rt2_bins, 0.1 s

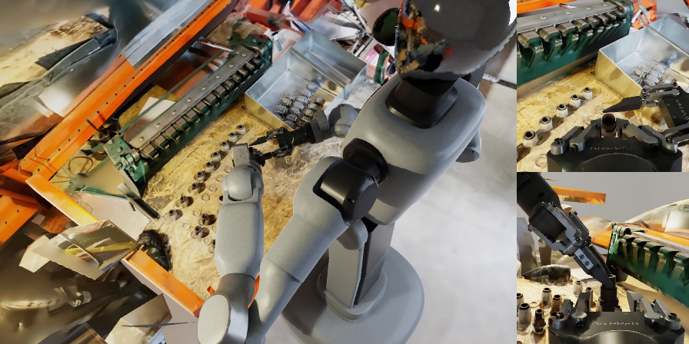R 359 87 182, 55 81 -21, 84 -53 13, 46. L 361 99 201, 50 -61 -61, -68 -72 16, 19. Camera -148 619 1277, 35 -38 -86, -74 -67 0

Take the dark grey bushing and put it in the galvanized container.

0 128 129 128 128 128 128 150 128 128 128 128 128 128 255
